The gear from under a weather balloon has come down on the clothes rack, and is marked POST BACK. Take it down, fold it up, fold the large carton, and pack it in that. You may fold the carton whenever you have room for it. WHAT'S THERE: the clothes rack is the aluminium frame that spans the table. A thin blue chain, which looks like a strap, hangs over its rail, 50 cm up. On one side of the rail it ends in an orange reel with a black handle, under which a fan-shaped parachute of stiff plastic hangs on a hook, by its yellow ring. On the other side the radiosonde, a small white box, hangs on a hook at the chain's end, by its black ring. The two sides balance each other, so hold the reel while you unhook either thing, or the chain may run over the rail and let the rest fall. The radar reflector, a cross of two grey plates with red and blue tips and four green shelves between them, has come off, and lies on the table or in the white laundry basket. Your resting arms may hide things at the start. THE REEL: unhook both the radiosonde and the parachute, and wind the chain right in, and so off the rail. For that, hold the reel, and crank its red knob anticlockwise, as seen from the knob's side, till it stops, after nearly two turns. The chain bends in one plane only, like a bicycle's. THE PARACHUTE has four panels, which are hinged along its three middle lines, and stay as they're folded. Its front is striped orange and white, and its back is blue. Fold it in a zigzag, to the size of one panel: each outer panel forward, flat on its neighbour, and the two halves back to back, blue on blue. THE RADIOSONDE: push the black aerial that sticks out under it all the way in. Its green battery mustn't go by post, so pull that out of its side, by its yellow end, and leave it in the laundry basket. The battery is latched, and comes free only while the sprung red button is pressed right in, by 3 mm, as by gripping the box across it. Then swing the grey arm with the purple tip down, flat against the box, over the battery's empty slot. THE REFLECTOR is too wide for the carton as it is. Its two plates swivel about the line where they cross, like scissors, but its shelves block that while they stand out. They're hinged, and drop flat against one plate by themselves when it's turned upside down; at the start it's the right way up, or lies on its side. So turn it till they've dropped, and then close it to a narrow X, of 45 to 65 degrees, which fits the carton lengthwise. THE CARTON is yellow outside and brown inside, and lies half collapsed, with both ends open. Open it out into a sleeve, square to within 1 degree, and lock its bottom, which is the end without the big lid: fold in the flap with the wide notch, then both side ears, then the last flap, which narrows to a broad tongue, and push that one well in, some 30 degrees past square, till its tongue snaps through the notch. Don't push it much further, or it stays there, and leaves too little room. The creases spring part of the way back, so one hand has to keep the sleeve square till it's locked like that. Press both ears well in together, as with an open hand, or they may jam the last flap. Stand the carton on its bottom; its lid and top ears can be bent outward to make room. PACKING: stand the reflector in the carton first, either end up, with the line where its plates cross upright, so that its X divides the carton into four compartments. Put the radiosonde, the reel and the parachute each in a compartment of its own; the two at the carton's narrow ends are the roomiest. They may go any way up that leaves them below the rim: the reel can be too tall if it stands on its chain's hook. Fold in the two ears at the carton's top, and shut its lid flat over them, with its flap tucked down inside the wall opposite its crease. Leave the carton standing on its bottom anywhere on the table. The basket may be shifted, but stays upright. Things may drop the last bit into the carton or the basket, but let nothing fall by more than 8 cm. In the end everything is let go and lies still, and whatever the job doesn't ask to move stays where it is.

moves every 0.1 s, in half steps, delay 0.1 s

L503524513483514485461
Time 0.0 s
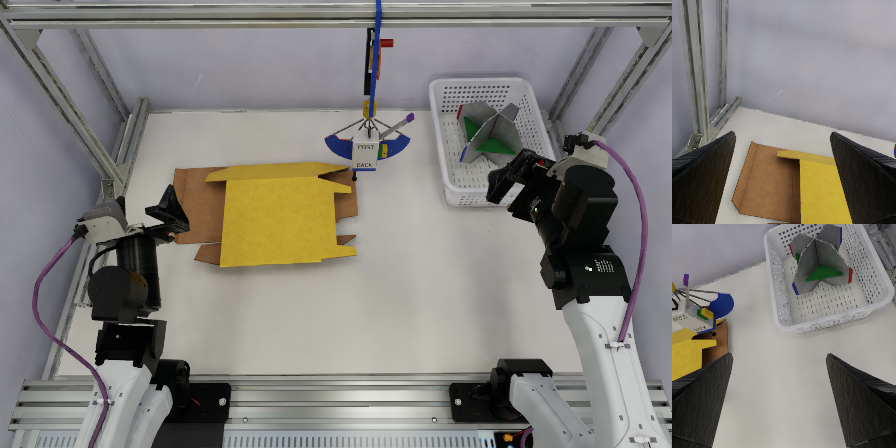C559 R577662373501531595594532489085 L419659365481473594597479513085

L506548523468528470461
L509566534452542457471
L522564536449552446500
L540560536449562442500
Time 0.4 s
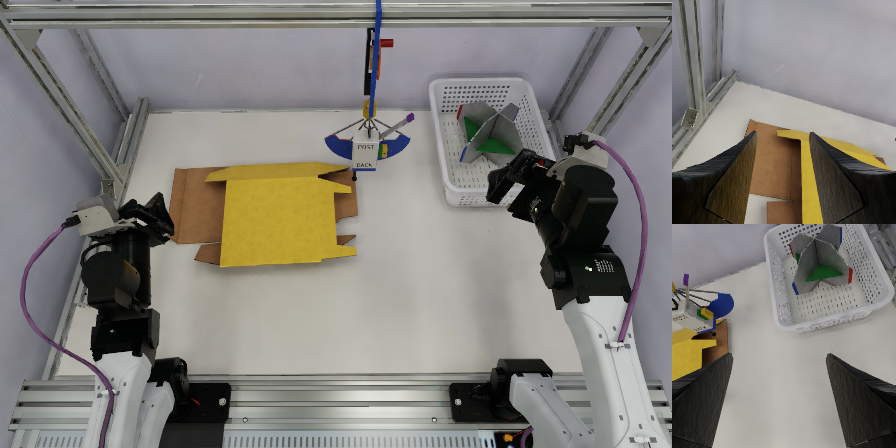C559 R577662373501531595594532489085 L416669369484491598595470513046

L551558533451566438500
L552552529453566439500
L552544527455564439500
L548536525458562442500
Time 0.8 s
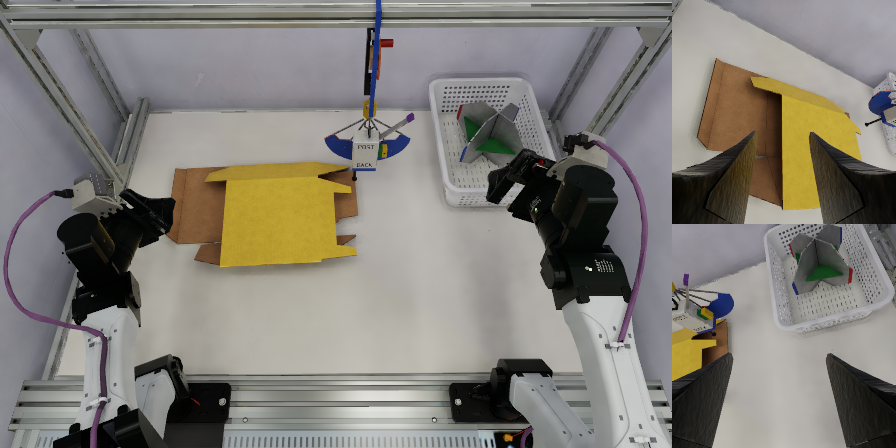C559 R577662373501531595594532489085 L418684375509523597584445505046

L543534525458562442500
L537530524460560443500
L534532522460558443500
L531536518459558445500
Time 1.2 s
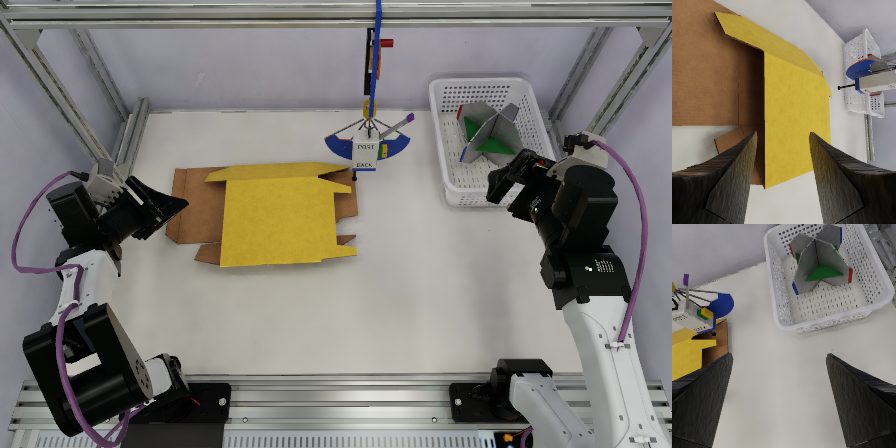C559 R577662373501531595594532489085 L422695381542540582564423505046

L528536515459558445500
L528536512466552449500
L529536504474544450500
L537534494489532456500
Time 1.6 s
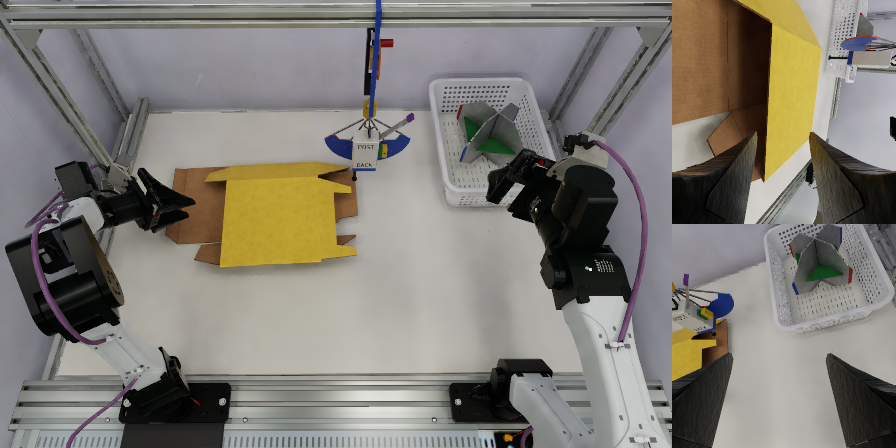C559 R577662373501531595594532489085 L424707386568544558545412513046

L539528495504522462500
L537524503517514468500
L534528509524510472500
L522514509519508476500
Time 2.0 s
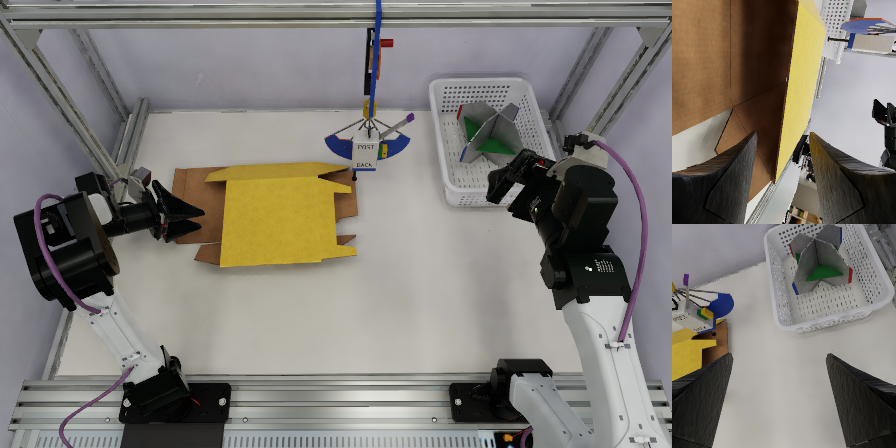C559 R577662373501531595594532489085 L428716385579536550533407515046

L512496511516506481500
L505476512515504488500
L505468507514504489500
L505472503510504489500
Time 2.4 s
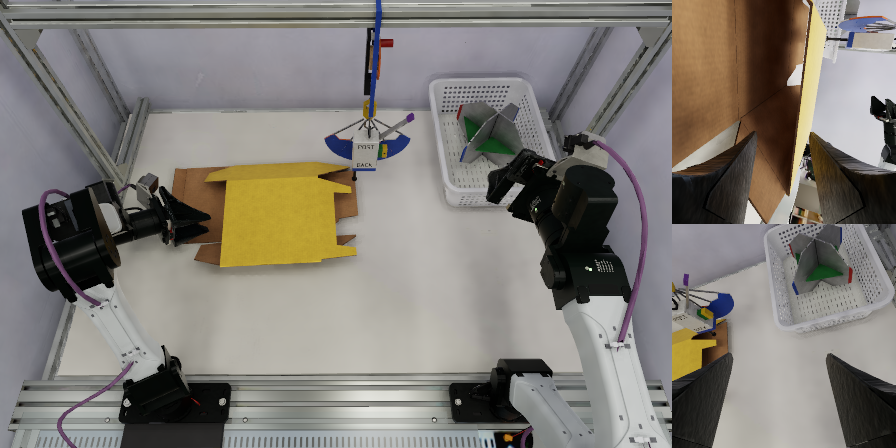C559 R577662373501531595594532489085 L430721387581530551529405510046

L507474499506506489500
L508474497506506489500
L508474497506506489500
L507474499506504489500
L505474498506504489500
L507474499506504489500
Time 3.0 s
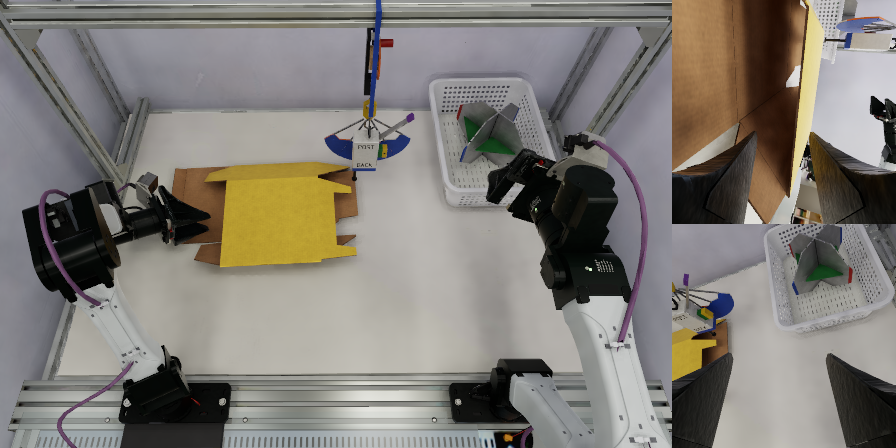C559 R577662373501531595594532489085 L430720387581529551528405509046

L506476497506506489500
L509476496505506491500
L509476496505506491500
L509476496505506491500
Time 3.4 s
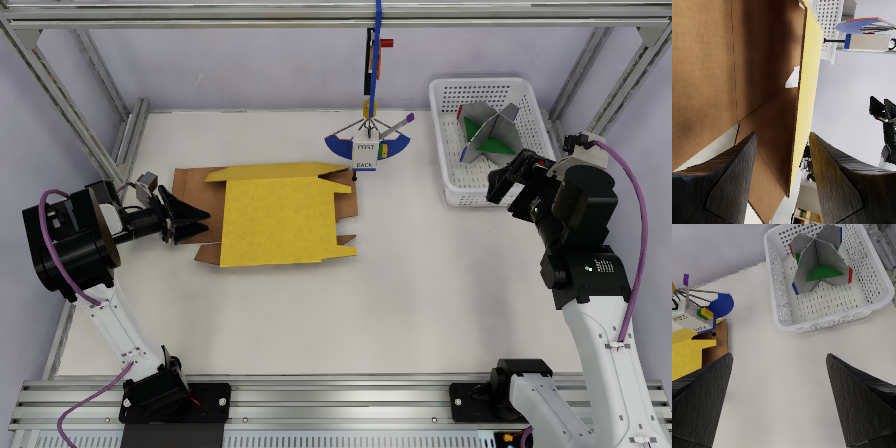C559 R577662373501531595594532489085 L430720387581529551528404509046

L506476497505506491500
L506476497505504491500
L506476497505506491500
L506476497506506492500
L506476497505506491500
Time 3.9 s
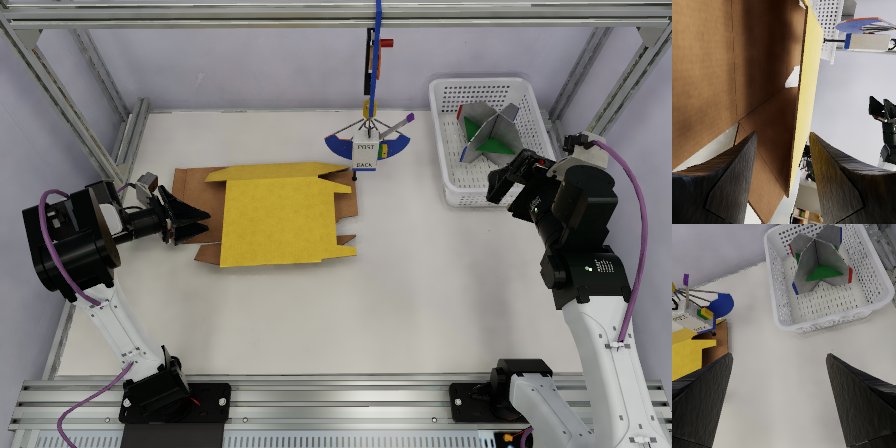C559 R577662373501531595594532489085 L430720387581529551528404510046

L505476498506506492500
L507476499506506492500
L507476499506506492500
L506476501506504492500
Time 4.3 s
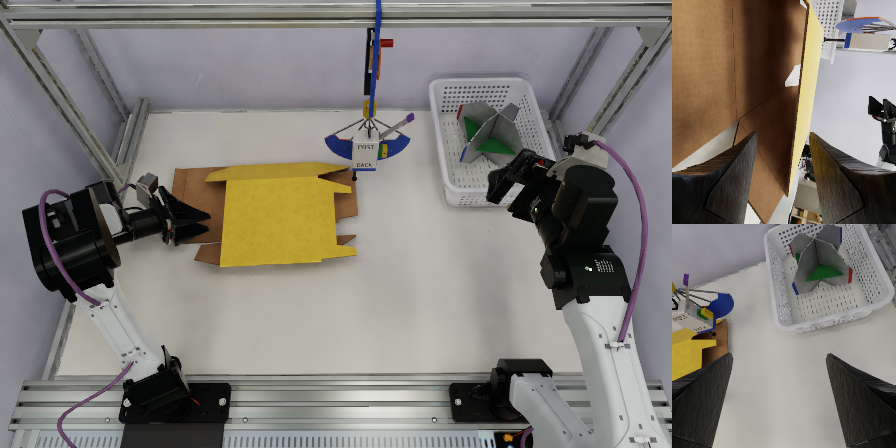C559 R577662373501531595594532489085 L430720387581529551528404510046

L504476500506504492500
L504474500506504492500
L505476498506504492500
L505476498506504492500
L505476498506506492500
L507476499506506492500
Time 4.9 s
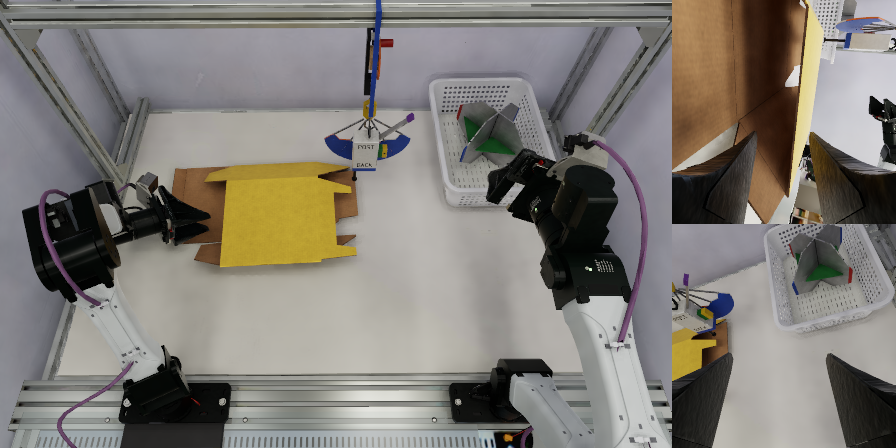C559 R577662373501531595594532489085 L430720387581529551528404510046

L507476499506506492500
L507476499506504492500
L505476498506504492500
L505476498506504492500
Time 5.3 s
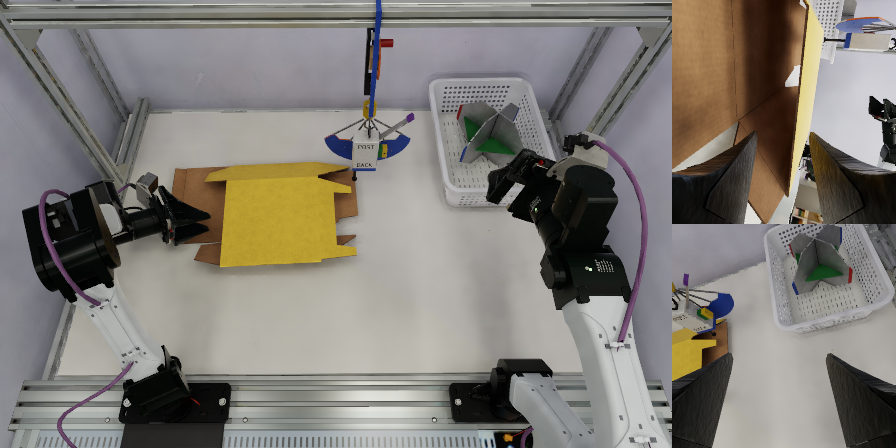C559 R577662373501531595594532489085 L430720387581529551528404510046

L506476497505504491500
L506476497505506491500
L519478503506508488500
L528478510508510484500
L537480515509512482500
L542484515508512480500
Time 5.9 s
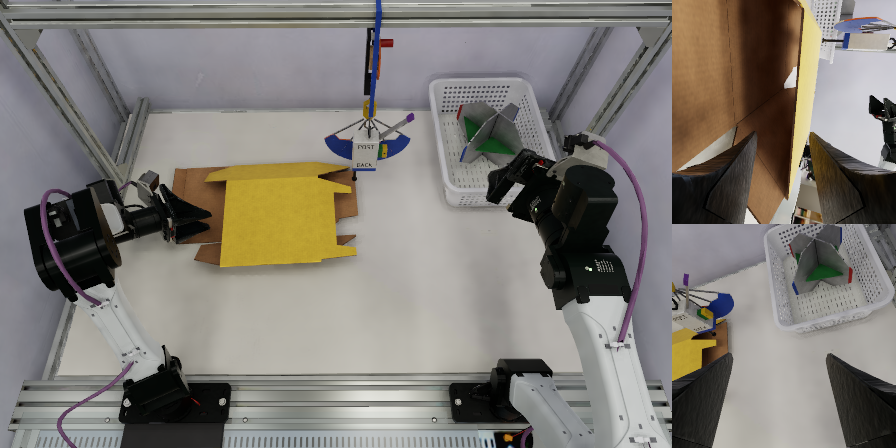C559 R577662373501531595594532489085 L431720388582527551527404508046

L540484514507512479500
L538482518507510479500
L539480520507510483500
L541480521507508486500
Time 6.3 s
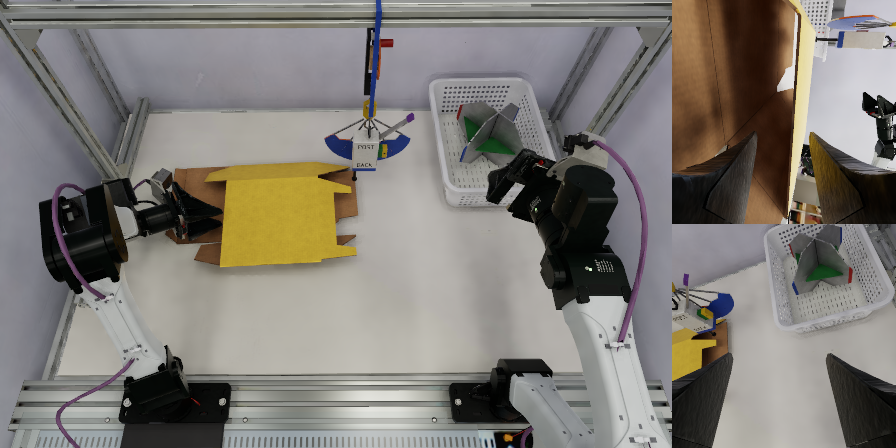C559 R577662373501531595594532489085 L437721391585522549522403506046

L537480519507508490500
L533482515506506492500
L527484514505504494500
L518488509503502495500
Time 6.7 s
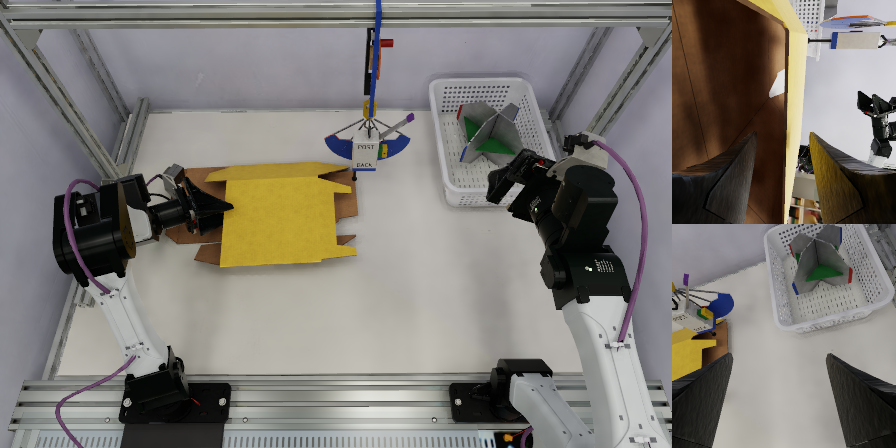C559 R577662373501531595594532489085 L443720394586518547518402504046

L515492510
L512494511
L515496510
L520498510
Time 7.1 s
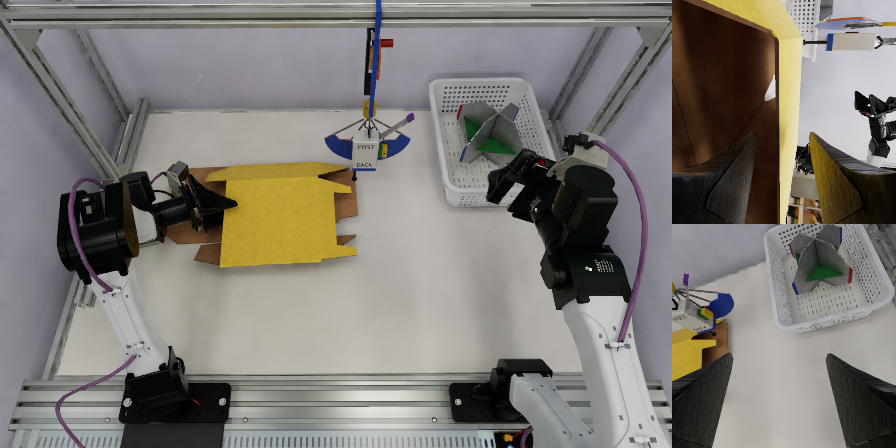C559 R577662373501531595594532489085 L445719395587516547517402503046

L518498509
L512498506
L504498505
hold
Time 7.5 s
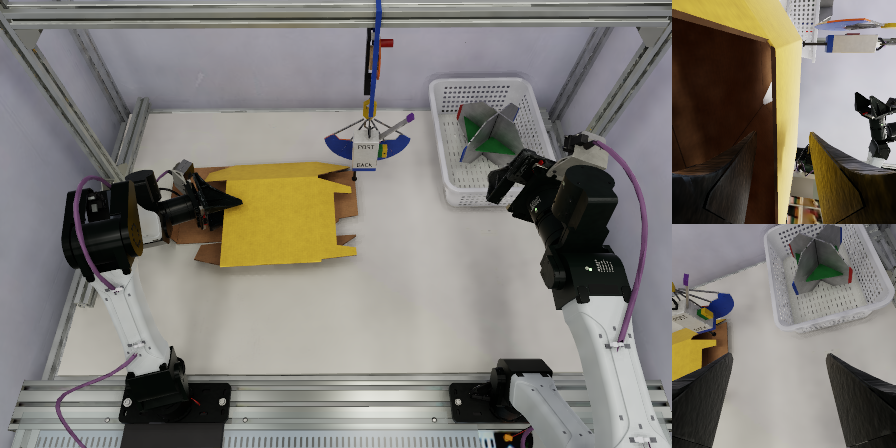C559 R577662373501531595594532489085 L447719396587516547517401503046

hold
L502498501500500500460
L502498501500500500460
L502498501500500500465
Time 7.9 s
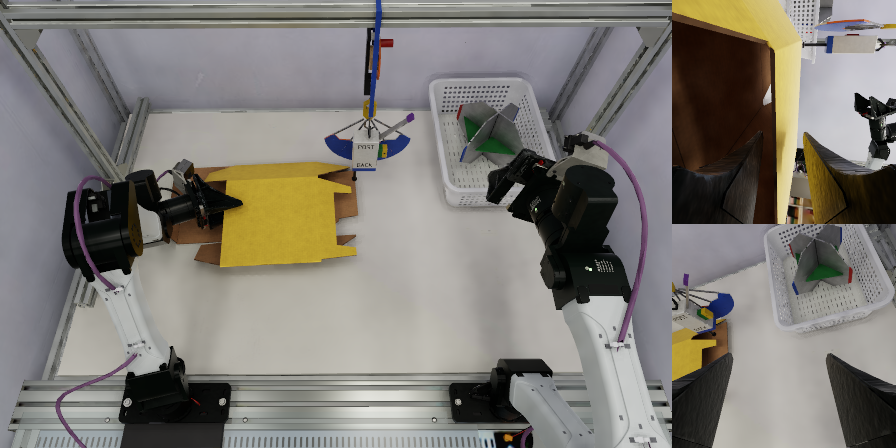C559 R577662373501531595594532489085 L447719396587516547516401503021

L499498502502500501493
hold
hold
hold
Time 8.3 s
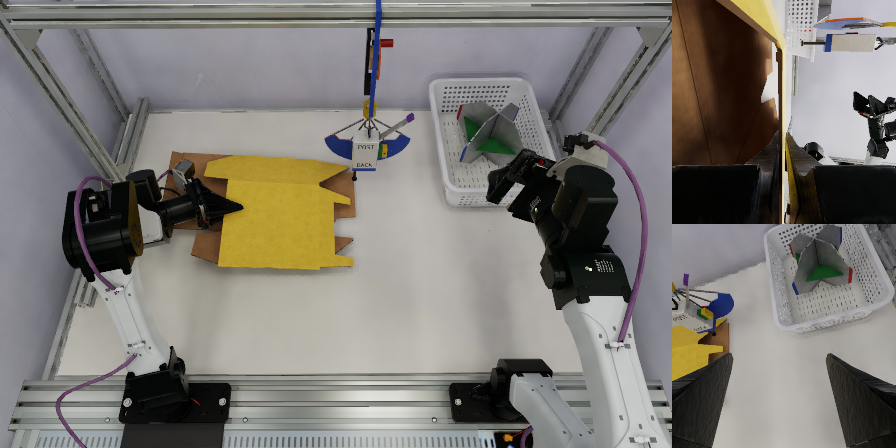C559 R577662373501531595594532489085 L448719396587516546516401503003

hold
hold
hold
hold
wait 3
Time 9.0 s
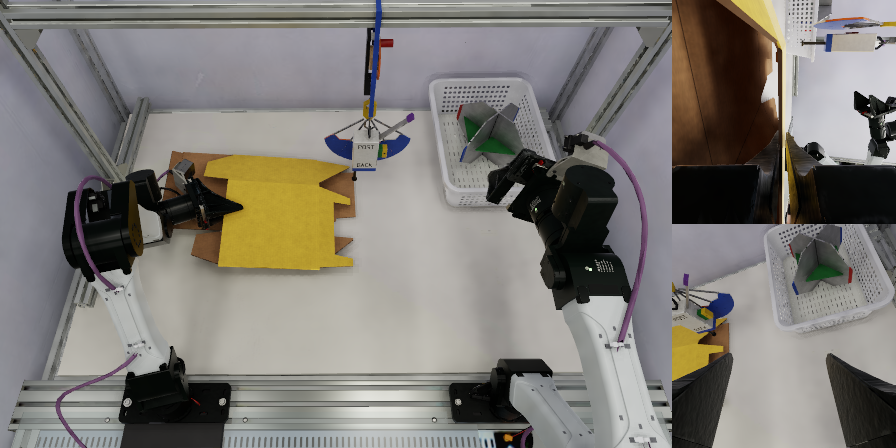C559 R577662373501531595594532489085 L448719396587516546516401503003

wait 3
R479514498496502507460 L502466501500496500497
R454528497494502515460 L501434503499490502497
R437540495493504519460 L500428504499474502497
R437544496491506522485 L499430506499460502497
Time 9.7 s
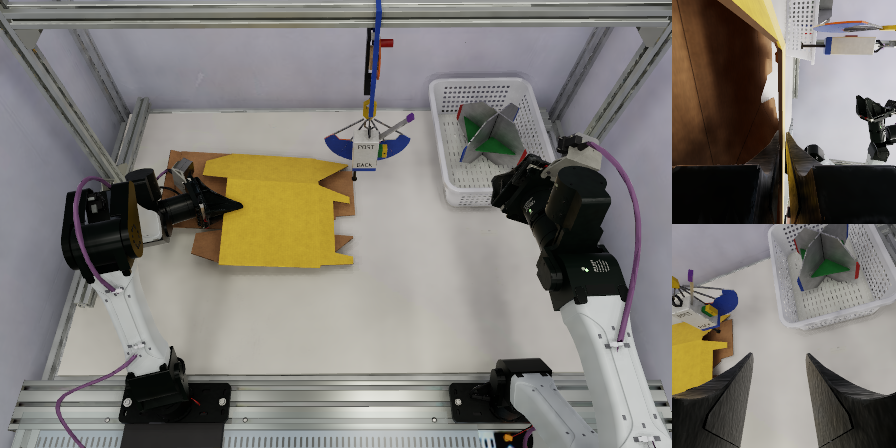C559 R572664372498532595593534490044 L447717397586517549518402504003

R449536498493512521489 L499452506501448498498
R454530501495514522500 L498466512504442497498
R453530503497514523500 L496466521510438498498
R451532504497514523500 L488462528512432499498
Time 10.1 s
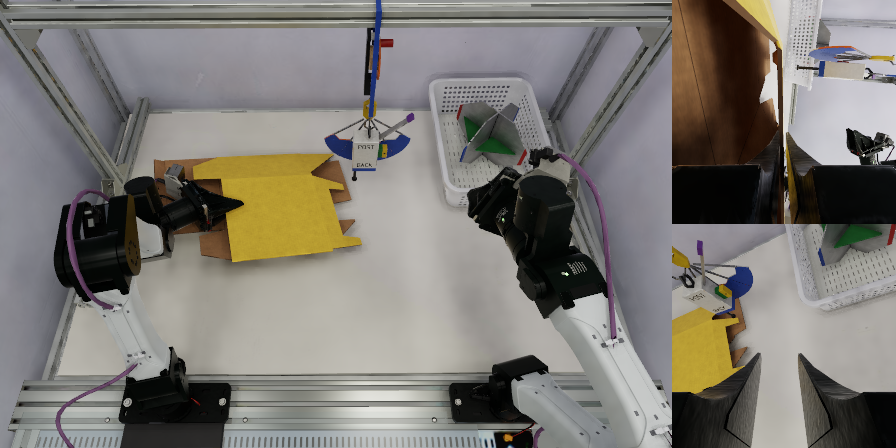C559 R562671370495537593590542488032 L449714395573522565518402512003

R449530507497514523500 L482464531513426497498
R449530507497514523500 L479464532513424497498
R449526507498516526500 L480464530513422497498
R449528507498516526500 L480462530513420497498
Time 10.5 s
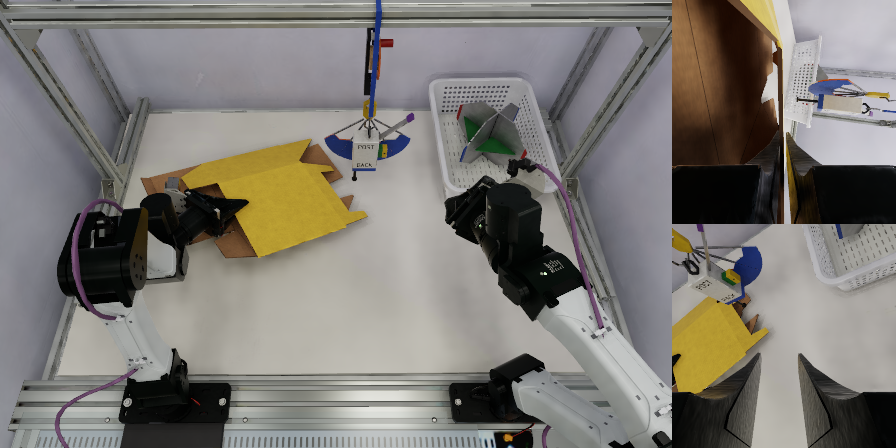C559 R553677369493541591585550484032 L450714396551524583517403517003

R447526506499514524500 L484462527513420496498
R447526506499514524500 L483462525512418495498
R447526506499514524500 L487464520513416493498
R445526505499514524500 L489462517513414493498
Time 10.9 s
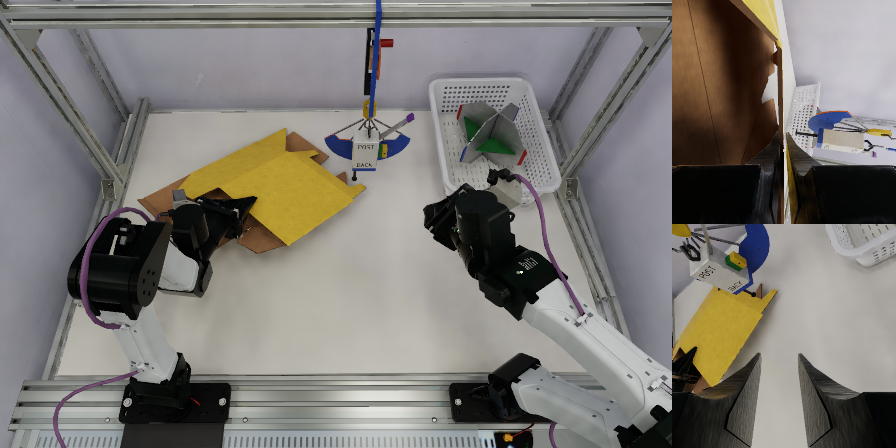C559 R544682369491544589579557480032 L454714398523525594515403522003

R445526505498514526500 L495462513514414494498
R446528504498512526500 L499462511514414494498
R448522505499512524500 L499462515515418492498
R449522503499512524500 L498468517518422491498
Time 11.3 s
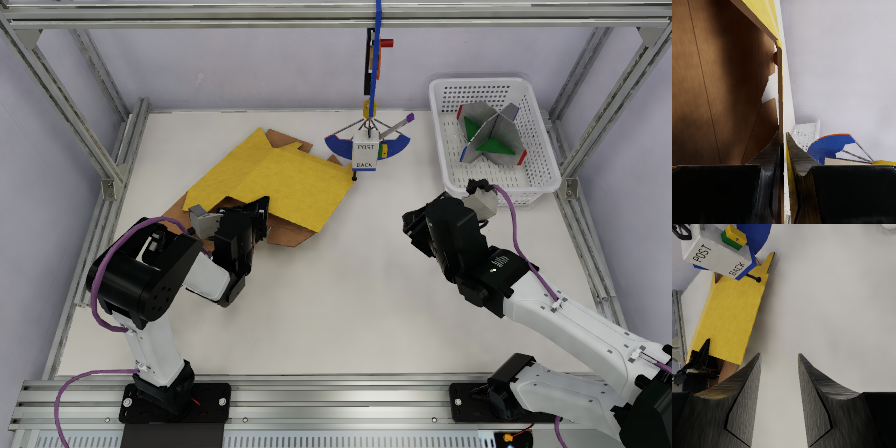C559 R535689369489548587573563475032 L460714398492524597511404524003

R453520505499512520500 L488488514519438490498
R460518504500512518500 L480504508521452490498
R466514505501512516500 L470514505523468490498
R470512505501510516500 L477506506529478488498
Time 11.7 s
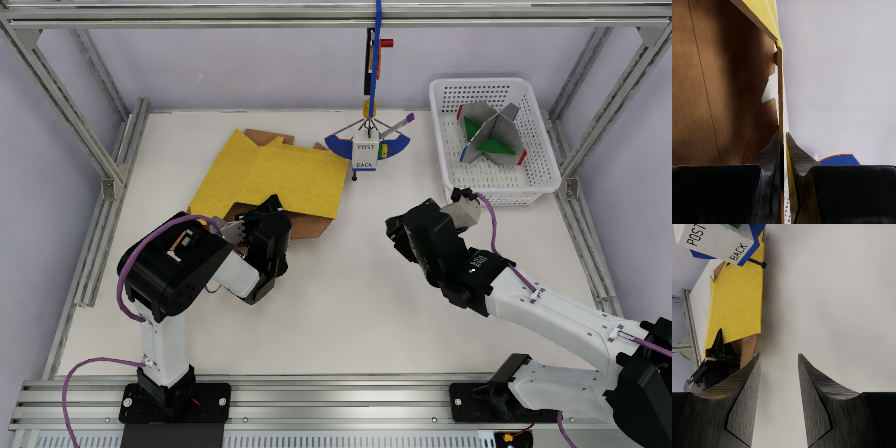C559 R528693368487550586567568471032 L462716399468520593507403523003

R480506503503508511500 L486494506526486489498
R489502503503508506500 L491484504520492492498
R496500503504506505500 L494476503514494494498
R500500504504506502500 L495472504513496496498
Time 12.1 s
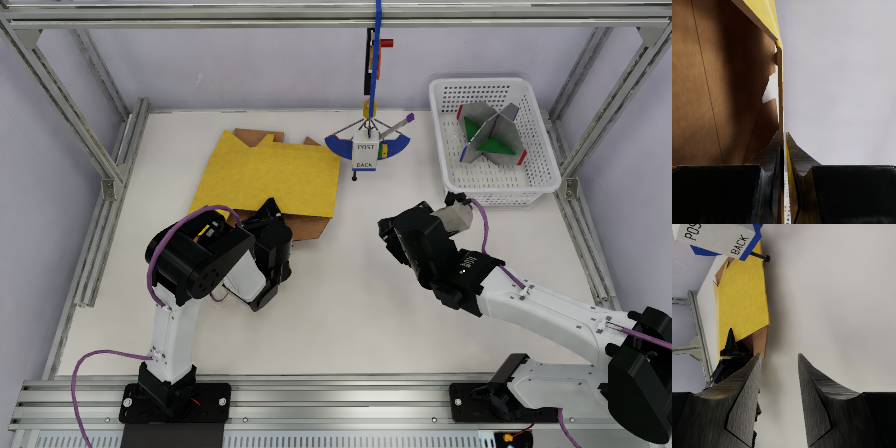C559 R525694368486549586563571469032 L460719400463514592503401516003

L497474505513498493498
L498476504513498493498
L500478504511498492498
L500478504511498492498
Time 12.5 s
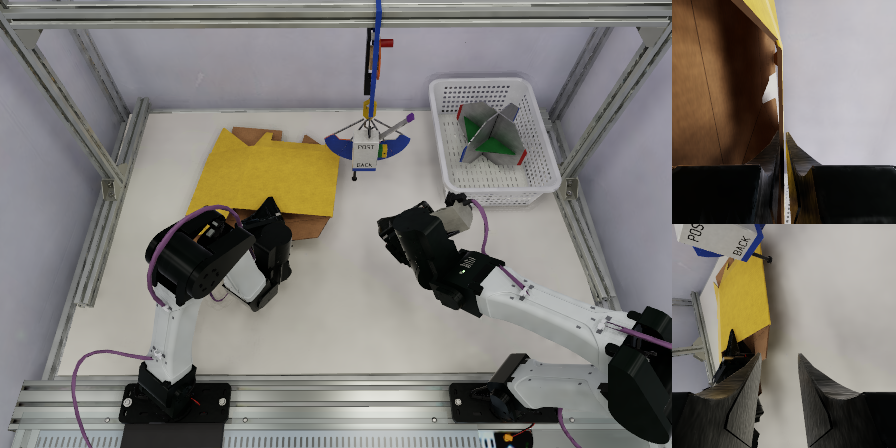C559 R525694369486549586562572469032 L460718400462513592504401516003

L500480504510498494498
L500480504510498494498
L500480504510498494498
L500480504510498494498
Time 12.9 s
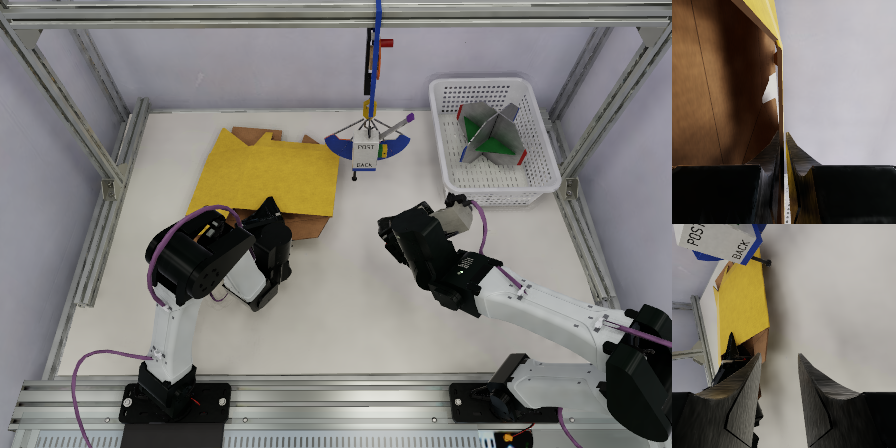C559 R525694369488548587562572469032 L460718400462513592504401515003

L500480504510498494498
L500480504510498494498
L501484503507500495498
L501488503506500497498
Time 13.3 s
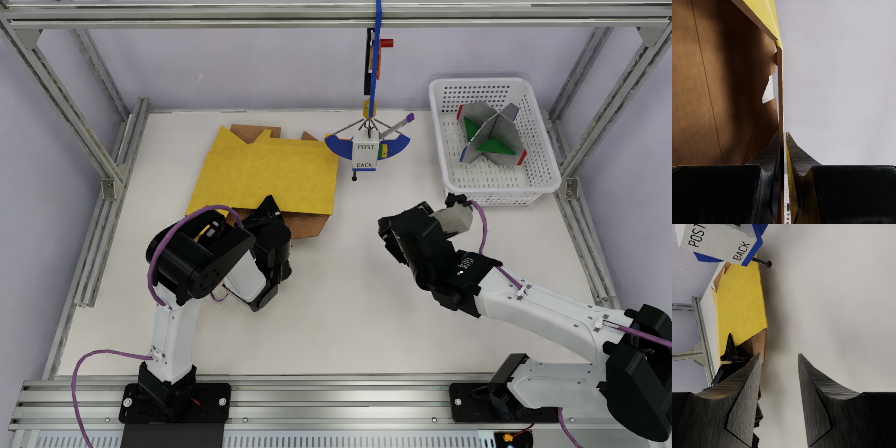C559 R525694369488548587561572469032 L460717400462511592502401513003

L501492503
L502494501
L502496501
L502496501
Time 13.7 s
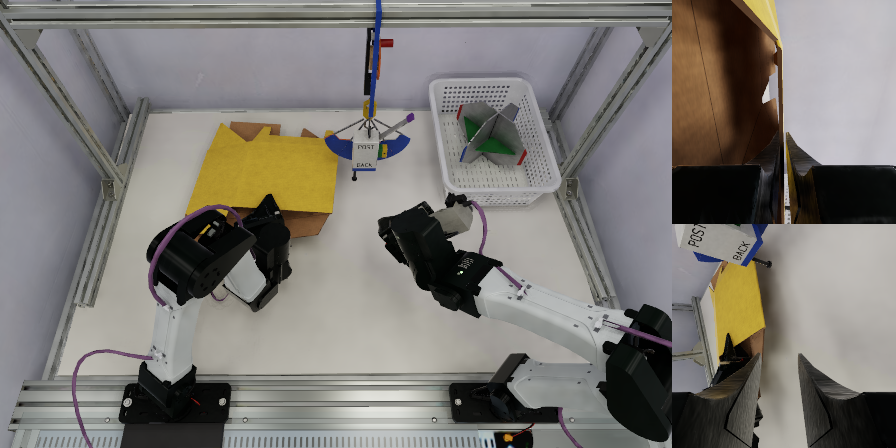C559 R525694369488548587561572469031 L460716400462510592501401511003

hold
hold
hold
hold
hold
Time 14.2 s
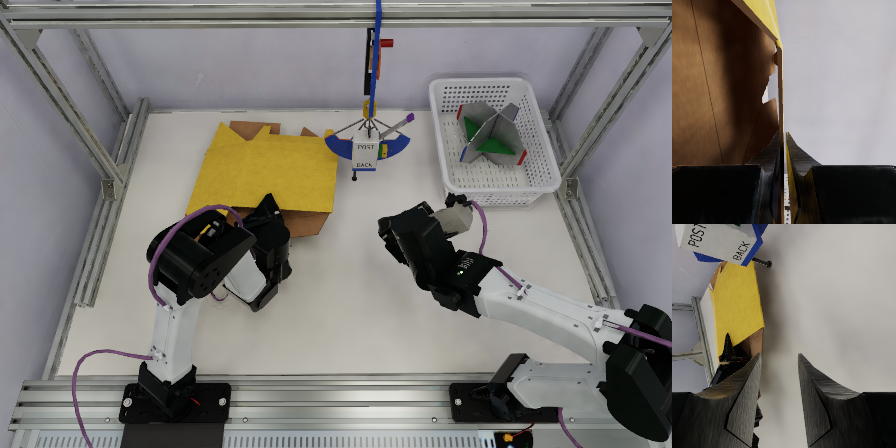C559 R525694369488548587561572469031 L460716400462510592501401511003

hold
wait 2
L502508501500500500522
L502516501500500500522
L505522496496500498519
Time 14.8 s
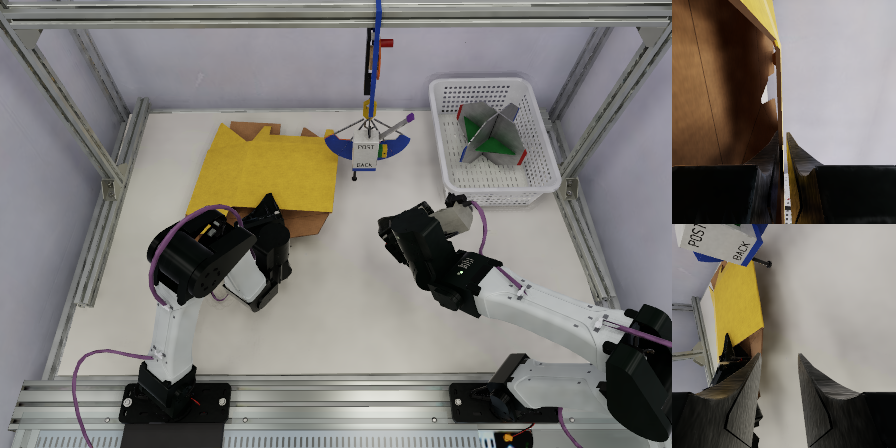C559 R525694369488548587561572469031 L460716400462509592501401511013

L506522489495500497500
L509516478491500495500
L512520468486500493500
L510520458481500493500
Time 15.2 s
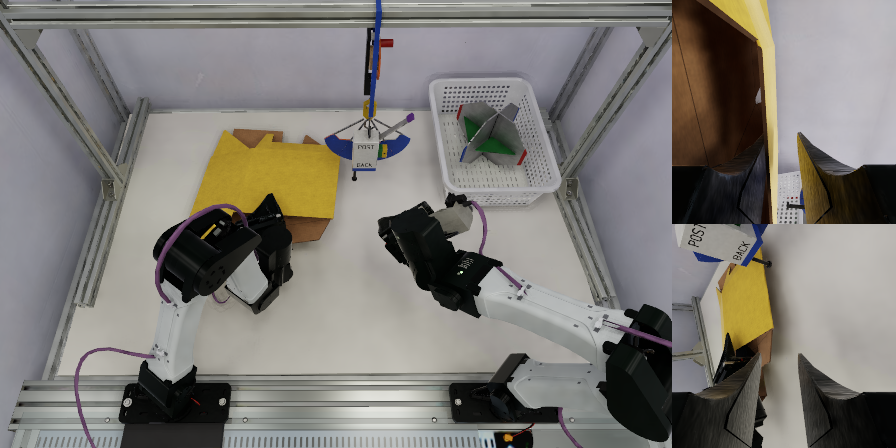C559 R525694369488548587561572469031 L461719399462511592501401512024

L503514454480498492500
L495510457481496493500
L489514460480494494500
L486520461481494497500
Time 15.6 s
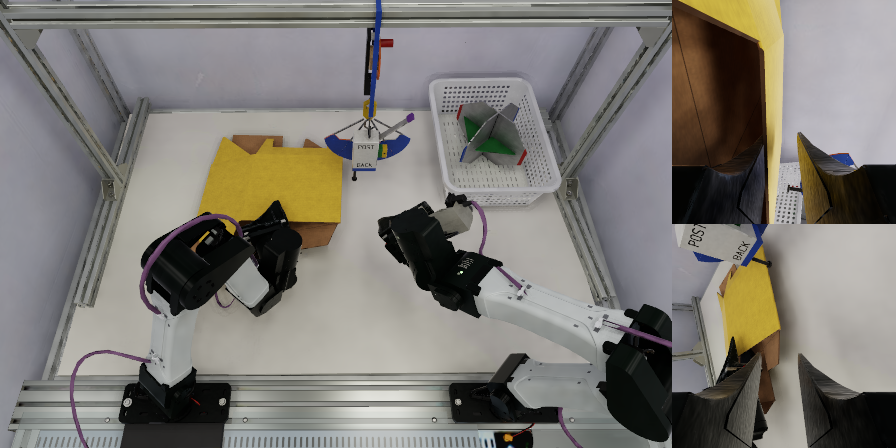C559 R525694369488548587561572469031 L465719395465518592496402518024

L484520462480494499500
L484516462483496498500
L484514462483496498500
L483514467485496499500
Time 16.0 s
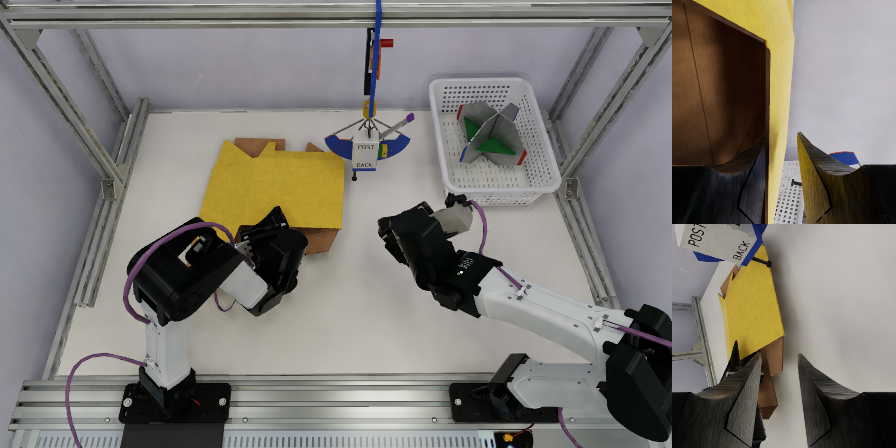C559 R525694369488548587561572469031 L465720392465525590494403524024

L485514472488496501500
L484514478490496502500
L485512481493496501500
L486508484495496502500
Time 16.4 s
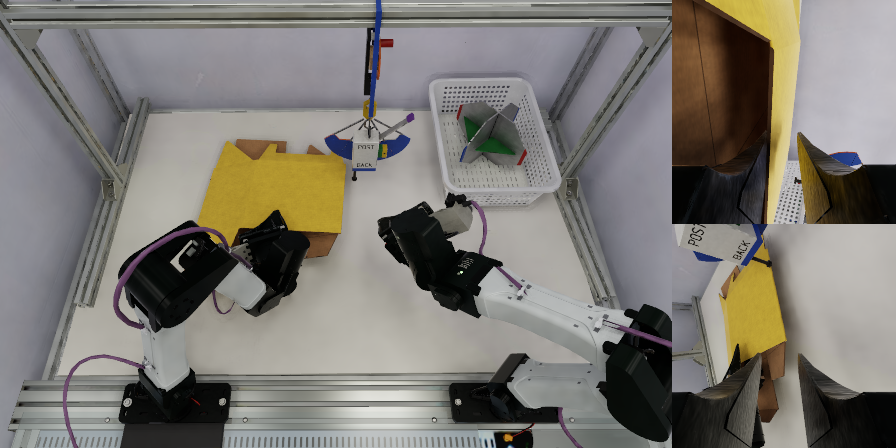C559 R525694369488548587561572469031 L465721390465528589493404528024

L486504484
L486504484
L486504484
L485504485
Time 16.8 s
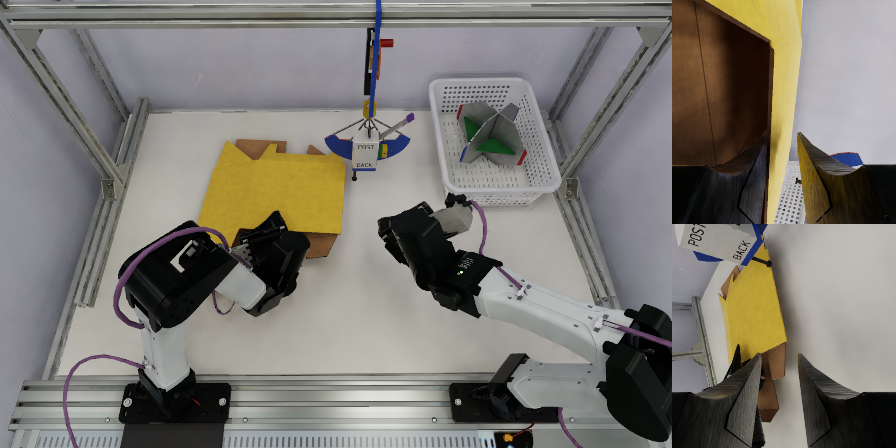C559 R525694369488548587561572469031 L465721390464529589493404528024

L485504485
L489502487
L489500490
L491500491
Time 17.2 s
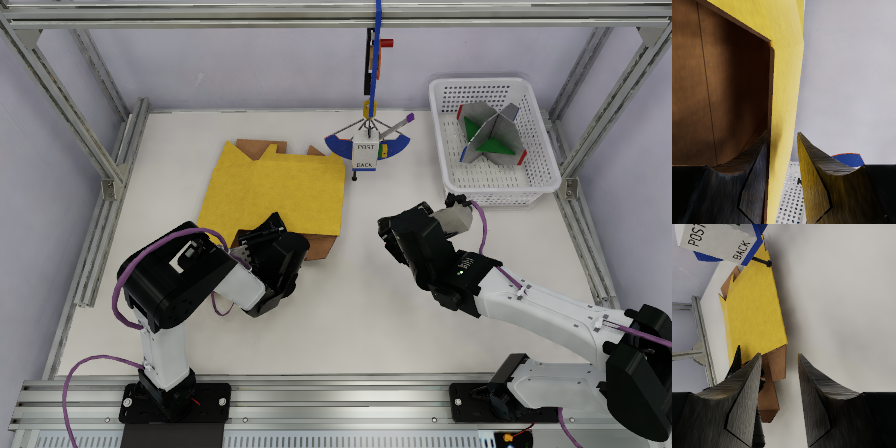C559 R525694369488548587561572469031 L464722389464529589493404529024

L491500491
L491500491
L491498491
L491498491
L491500491
L491498491
L491498491
L491498491
L490498493
L490498493
L490498493
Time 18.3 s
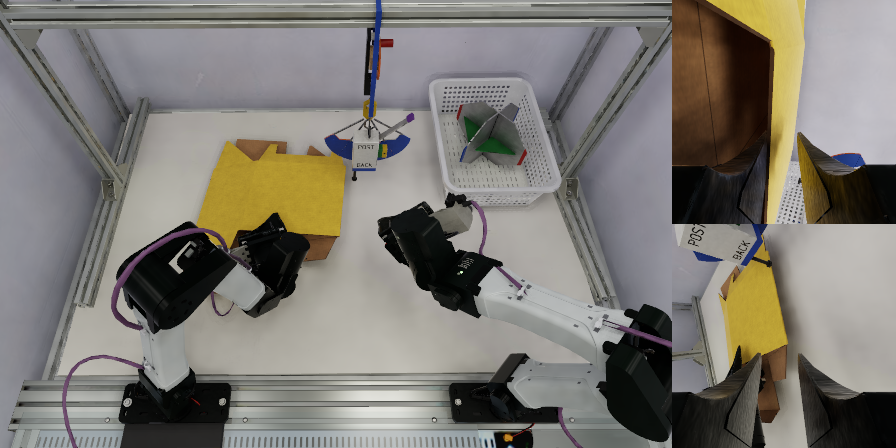C559 R525694369488548587561572469031 L464722389464530589493405529024

L490500493
L492500494
L492500494
L492500494
L492500494
L492510494499504502506
L494520495497512501506
L496526495497518501505
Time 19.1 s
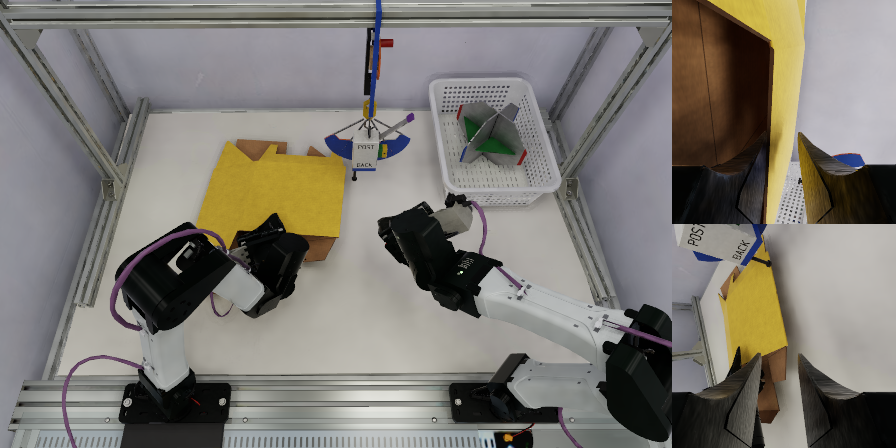C559 R525694369488548587562572469031 L463722388464530589493405529027

L503532499496524500500
L499530497496524500500
L497526492494526499500
L498512483495526497500
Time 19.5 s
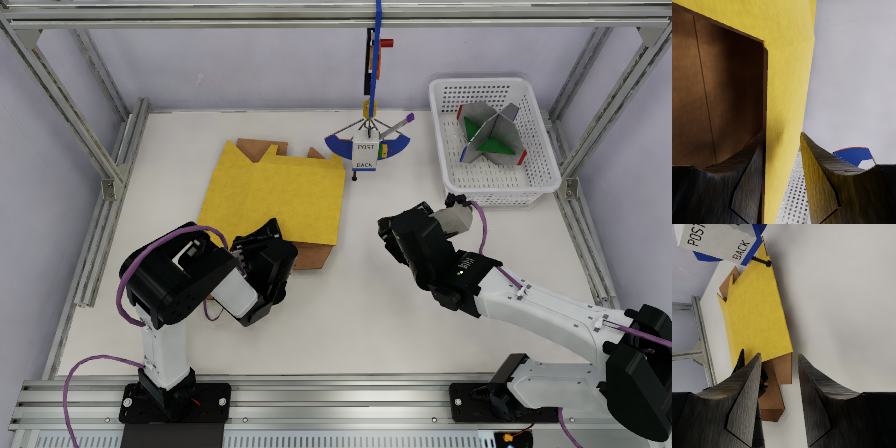C559 R525694369488548587562572469031 L463726386472531591495405531029

L499504477495526497500
L499498472495524497500
L500488478497522494500
L500488482498518495500
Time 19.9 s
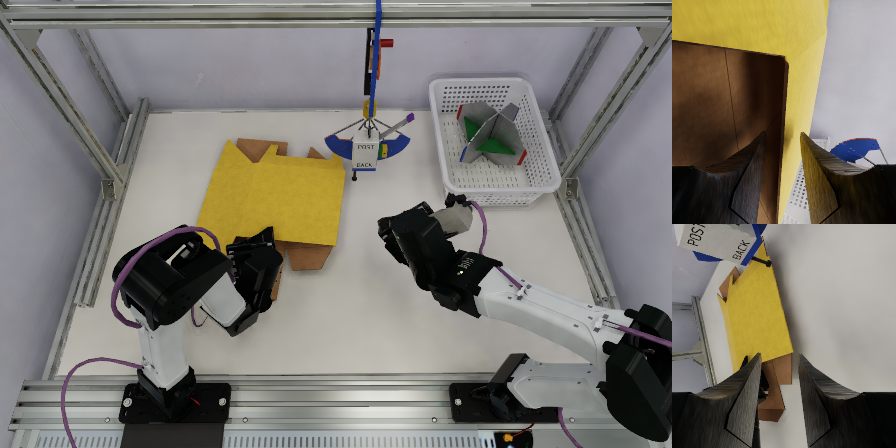C559 R525694369488548587562572469031 L461727382481535592497406535029

L501494489497514496500
L500500487496512500500
L498500486496512500500
L495498484496514500500
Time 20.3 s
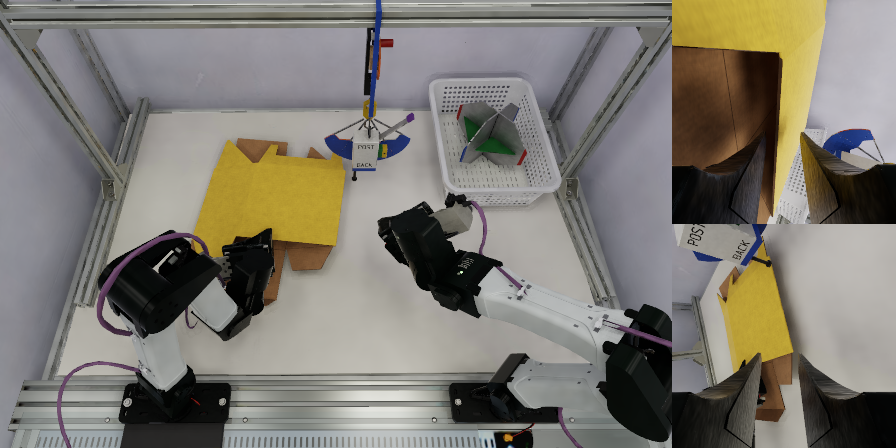C559 R525694369488548587562572469031 L461725380487535593496406535029

L491502482496514500500
L496504487495512502500
L500504491497508501500
L504502497497506501500
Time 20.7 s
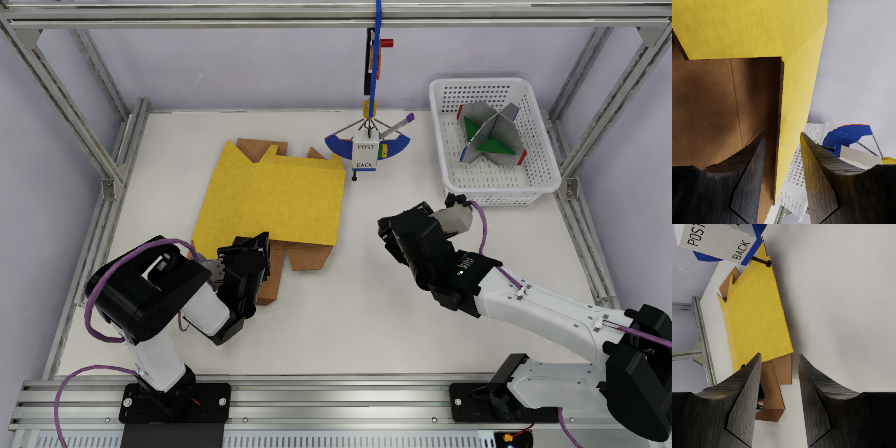C559 R525694369488548587562572469031 L460725378490537593496407536029

L501504498497506501500
L501504498497506501500
L501504498496506503500
L499504497
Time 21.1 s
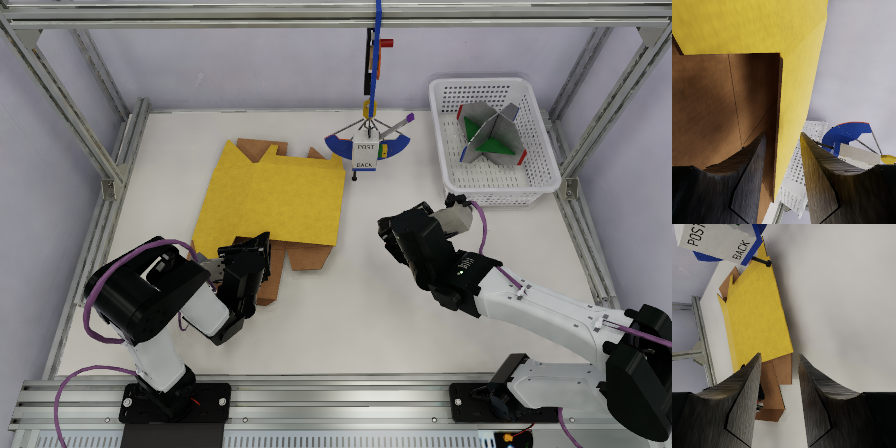C559 R525694369488548587562572469031 L460725378492537593496407537029

L499504497
L497506496
L497510496
L497508496
